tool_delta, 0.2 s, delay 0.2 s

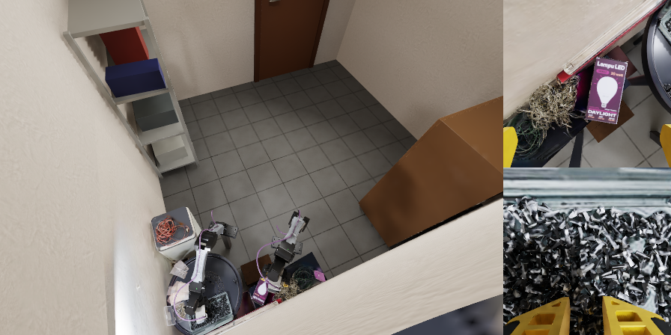R -292 1596 11, 5 86 -50, -94 -14 -32, 18. L 118 1337 144, -11 89 -45, -97 0 25, 93. Camera 1635, 0 85 53, 100 0 0

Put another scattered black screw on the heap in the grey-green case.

R492491437498482521501 L500500500
